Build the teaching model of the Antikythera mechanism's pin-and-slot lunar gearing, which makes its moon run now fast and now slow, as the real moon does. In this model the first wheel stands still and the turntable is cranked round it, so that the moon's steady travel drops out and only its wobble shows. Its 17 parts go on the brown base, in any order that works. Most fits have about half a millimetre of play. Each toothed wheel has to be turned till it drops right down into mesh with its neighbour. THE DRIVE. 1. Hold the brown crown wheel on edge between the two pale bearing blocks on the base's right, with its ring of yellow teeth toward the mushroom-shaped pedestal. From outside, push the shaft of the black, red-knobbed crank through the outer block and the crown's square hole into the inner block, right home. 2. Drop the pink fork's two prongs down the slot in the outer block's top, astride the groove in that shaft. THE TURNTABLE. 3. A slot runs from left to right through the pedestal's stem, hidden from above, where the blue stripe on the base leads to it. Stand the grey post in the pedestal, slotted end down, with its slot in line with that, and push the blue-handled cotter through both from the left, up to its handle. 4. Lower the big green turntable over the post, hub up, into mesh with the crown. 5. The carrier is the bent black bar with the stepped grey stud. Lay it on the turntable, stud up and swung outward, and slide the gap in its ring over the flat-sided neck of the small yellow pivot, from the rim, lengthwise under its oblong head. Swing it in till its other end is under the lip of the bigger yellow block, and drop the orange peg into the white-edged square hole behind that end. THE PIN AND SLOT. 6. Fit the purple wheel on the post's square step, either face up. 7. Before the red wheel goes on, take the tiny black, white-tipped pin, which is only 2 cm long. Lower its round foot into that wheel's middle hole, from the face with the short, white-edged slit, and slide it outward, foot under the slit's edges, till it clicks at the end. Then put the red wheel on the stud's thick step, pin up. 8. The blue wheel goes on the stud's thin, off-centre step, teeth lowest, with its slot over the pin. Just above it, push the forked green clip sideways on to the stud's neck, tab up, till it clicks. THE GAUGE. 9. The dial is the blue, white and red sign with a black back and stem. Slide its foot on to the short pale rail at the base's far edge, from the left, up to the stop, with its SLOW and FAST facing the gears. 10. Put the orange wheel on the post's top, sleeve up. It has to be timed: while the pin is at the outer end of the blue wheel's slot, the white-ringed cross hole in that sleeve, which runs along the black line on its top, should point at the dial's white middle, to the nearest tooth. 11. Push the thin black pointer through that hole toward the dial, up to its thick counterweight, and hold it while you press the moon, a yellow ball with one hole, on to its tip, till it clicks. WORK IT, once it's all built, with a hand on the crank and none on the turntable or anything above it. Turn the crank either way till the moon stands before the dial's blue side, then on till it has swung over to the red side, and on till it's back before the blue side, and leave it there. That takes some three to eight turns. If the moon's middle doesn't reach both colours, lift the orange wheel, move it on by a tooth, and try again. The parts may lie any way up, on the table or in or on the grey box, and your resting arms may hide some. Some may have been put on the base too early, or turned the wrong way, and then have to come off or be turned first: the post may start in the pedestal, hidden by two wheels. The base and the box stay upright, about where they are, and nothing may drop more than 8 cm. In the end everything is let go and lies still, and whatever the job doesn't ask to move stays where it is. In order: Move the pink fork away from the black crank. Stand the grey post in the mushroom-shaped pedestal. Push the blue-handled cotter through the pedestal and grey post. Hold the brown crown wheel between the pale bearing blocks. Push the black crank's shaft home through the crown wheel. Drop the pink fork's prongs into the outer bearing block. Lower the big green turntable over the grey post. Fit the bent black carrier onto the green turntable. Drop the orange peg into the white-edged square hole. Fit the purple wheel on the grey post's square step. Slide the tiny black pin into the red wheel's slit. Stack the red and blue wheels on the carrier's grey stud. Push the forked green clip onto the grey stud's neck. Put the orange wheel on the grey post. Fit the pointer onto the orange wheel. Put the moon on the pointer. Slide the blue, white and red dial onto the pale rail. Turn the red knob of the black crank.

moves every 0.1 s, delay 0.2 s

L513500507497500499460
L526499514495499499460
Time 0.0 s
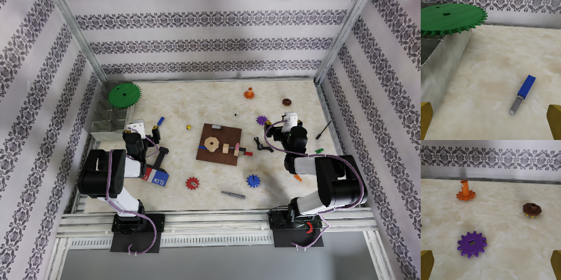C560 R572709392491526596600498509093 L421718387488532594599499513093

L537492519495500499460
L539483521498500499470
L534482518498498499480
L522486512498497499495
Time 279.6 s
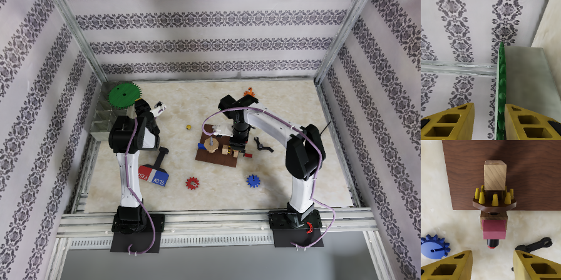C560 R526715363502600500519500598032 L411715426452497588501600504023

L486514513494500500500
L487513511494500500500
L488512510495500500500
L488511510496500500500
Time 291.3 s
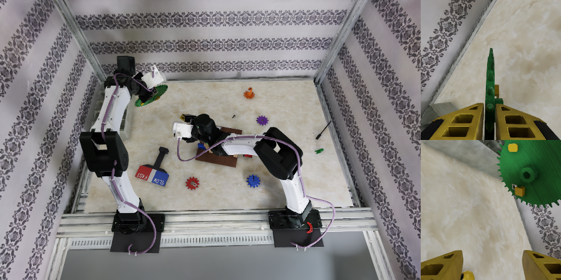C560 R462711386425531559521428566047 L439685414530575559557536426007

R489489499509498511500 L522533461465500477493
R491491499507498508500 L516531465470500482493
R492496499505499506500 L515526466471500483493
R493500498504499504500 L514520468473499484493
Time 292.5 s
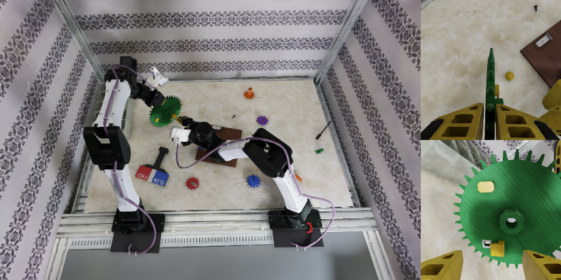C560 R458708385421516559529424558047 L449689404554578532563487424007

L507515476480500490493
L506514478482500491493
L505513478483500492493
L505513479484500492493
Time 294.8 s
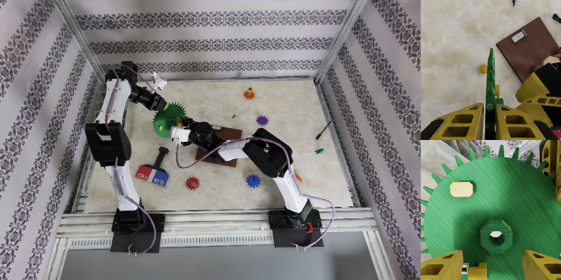C560 R458709385421518559528425560047 L451693398562577518561467428007

R496502508502499498500
R494504511502500498500
R493504512
R494505512502501498500
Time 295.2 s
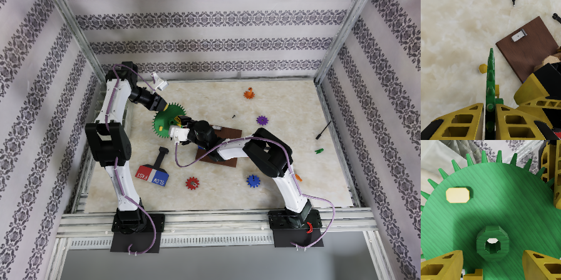C560 R456708386420517558527424559047 L451693398562577517561467428007

R495504511502500498500
R494503511
R494502511
R496502510
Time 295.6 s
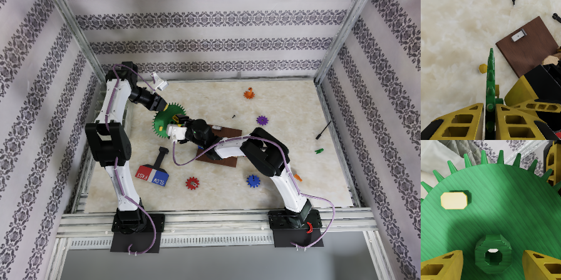C560 R453708388420517558527424559047 L451693398562577517561467428007

R498503508
R500503507
R500503506
R500503506
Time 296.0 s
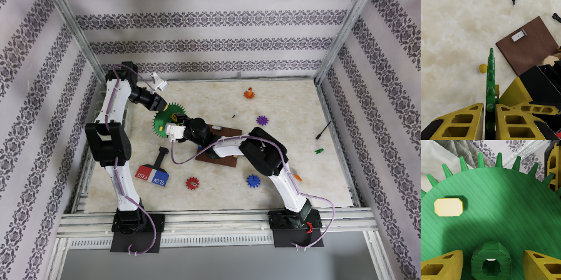C560 R453708389420517558527424559047 L451693398562577517561467428007

R500502506
R501502506
R501501504
hold
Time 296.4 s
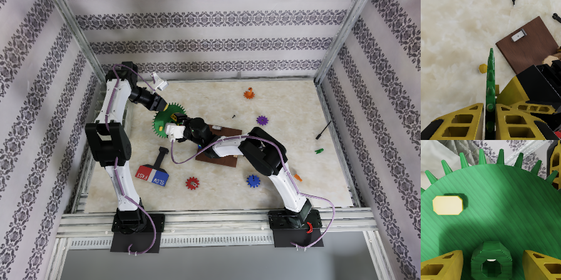C560 R453709390421518558526423558047 L451693398562577517561467428007

hold
hold
hold
R499501498
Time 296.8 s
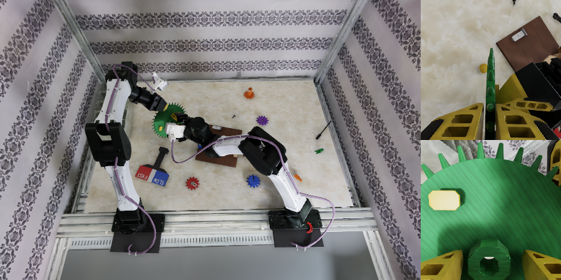C560 R453709390421518558525423558047 L451693398562577517561467428007

R499503495499500501500
R499503495
R499503495
R499503496499500501480
R499503496499500501480
R499503496499500501489
R501500498
hold
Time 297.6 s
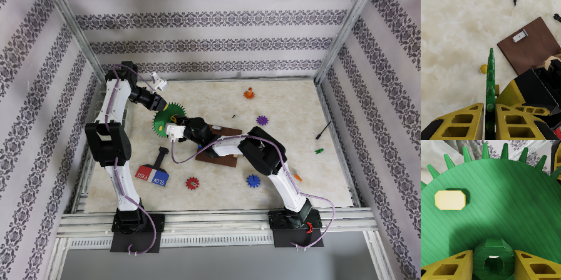C560 R452710390420518558525423558030 L451693398562577518562467428008

hold
hold
hold
R501500499499501500489
R501500500499501500489
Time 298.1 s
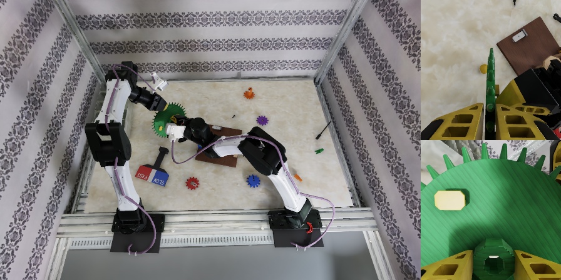C560 R453710390420517558526423558030 L451693398562577518562467428008

R501500500499501499489
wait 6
L500500500500500500514
L500500501500500500509
L501500501500500500507
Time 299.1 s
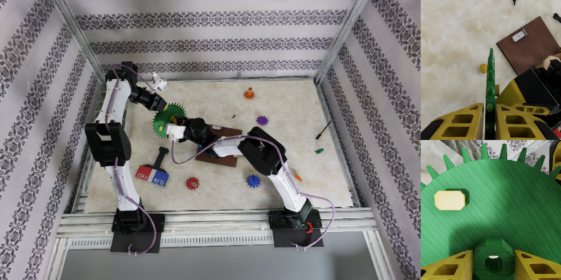C560 R453711390421519558526424560030 L451693398562577518562467429013

R498492500503499501490
R496486501505498503490
R496486501505498503490
R496486500505498503490
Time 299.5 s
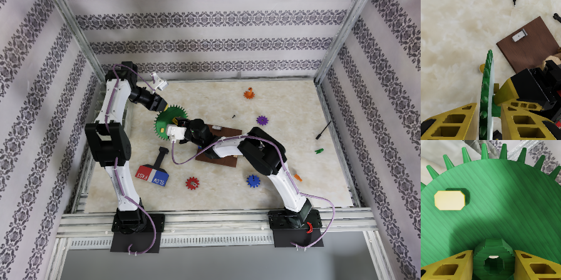C560 R454713390422522559524425561030 L451693398562577518562467428017

R496486500504498503490 L497496499500501501500
R496486500504498503490 L494493497
R497488500503499503490 L490488494499502501500
R497490501503499503490 L486485492
R498492500 L482483494
R498494500 L482485495499500500500
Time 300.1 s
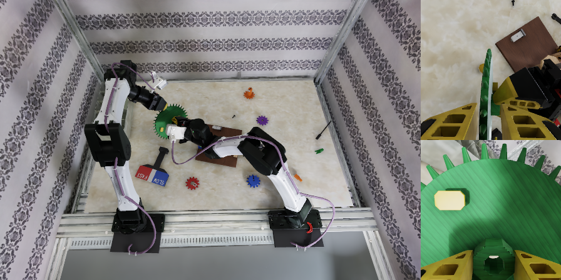C560 R453711390422519559526423559030 L449688397561577519561469428017

R498497500 L487493496
R498498500 L493503496496501500500
R499498500 L498506497496501499500
R499498500 L499506499497501499500
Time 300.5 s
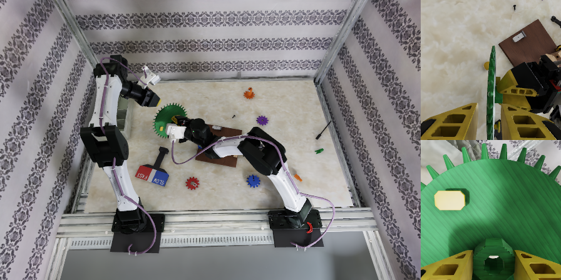C560 R453711390421518559526423558030 L445684396561577521562470428017

R499498500 L499507500497501499500
L498507500497501499500
L499507501497501499500
L499507502
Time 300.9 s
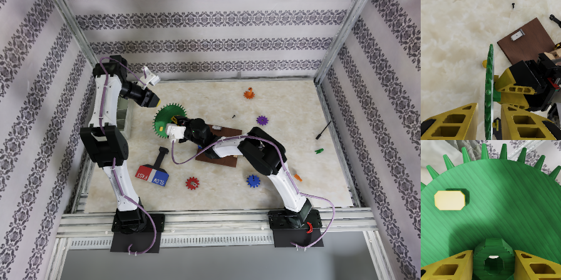C560 R453710390421518559526423558030 L446684396561577520562470428017

L499507502
L500505501
hold
hold
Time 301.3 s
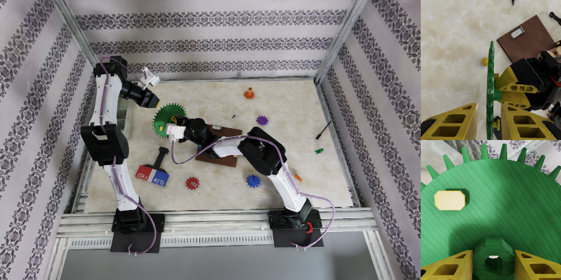C560 R453710390421518559526423558030 L445686396561577517562468428017

hold
hold
hold
hold
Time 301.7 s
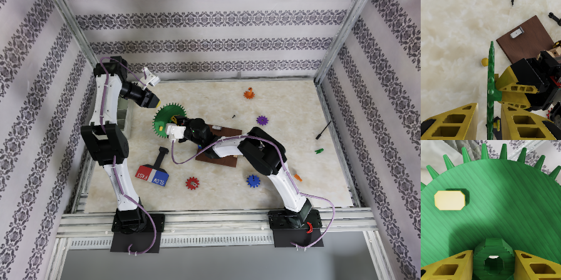C560 R453710390421518559526423558030 L445685396562577518561467428017

R501511491495502500490 L501496504507499496500
R501521481491503500490 L503493508514499491500
R503525486483506499490 L502493504519498487500
R507529494477508498490 L500485502526498486500
R512524506473512498490 L501478496532498485500
R515518514471514498490 L502475493535499485500
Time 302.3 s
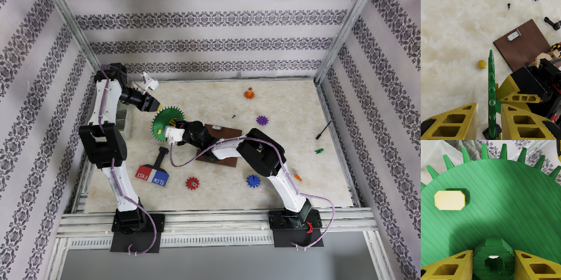C560 R451714385420523556526430566030 L445690394569569521559464428017

R516510516472516498490 L503480486535500485500
R520507518472517498490 L503483483535502486500
R524507515473518497490 L504488476533503488500
R525508512474518497490 L505489472532504489500
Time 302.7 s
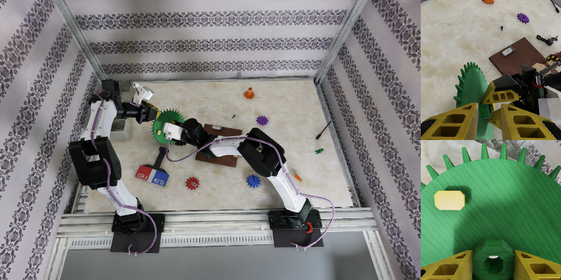C560 R451717388425537555532448579030 L446690386577551538556473422017

R524509508478515496490 L505488477528504492500
R523508504479515496490 L506490476526504494500
R523505502479515496490 L506494473524504495500
R522502501481515496490 L505498471521503496500
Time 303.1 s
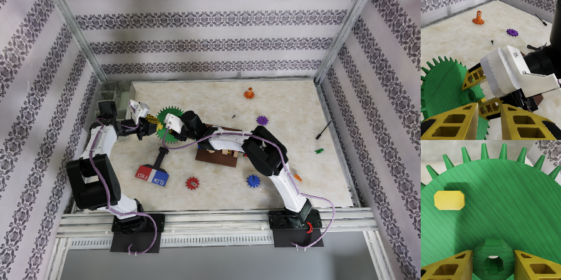C560 R454718390432550554541465584030 L447692376582535545552485416017

R522498496480516497490 L504499474518502497500
R523496491479518497490 L504500477516502498500
R525494484477520496490 L503498484512501499500
R526493478476521495490 L502495491509501500500
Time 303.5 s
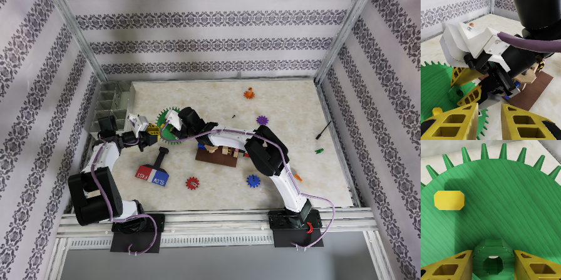C560 R457717389437560550550480585030 L449695367585526546550492413017

R527491472475522495490 L501493497508500500500
R527492464475522494490 L501494498507500501500
R527492457476522493490 L501495498506499501500
R529492454477523492490 L501496497505499501500
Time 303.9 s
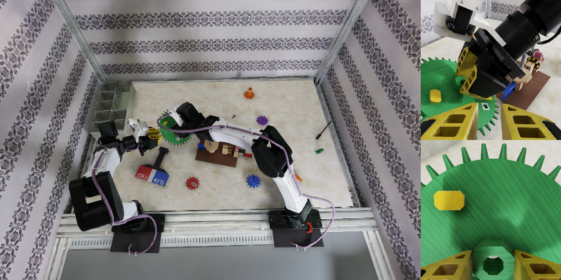C560 R461711382446571545565501576030 L449695365586523547549496413017

R528497465482519492490 L500496498504499501500
R530496466484519491490 L500498500503500500500
R533496465485519490490
R532495465487518490490
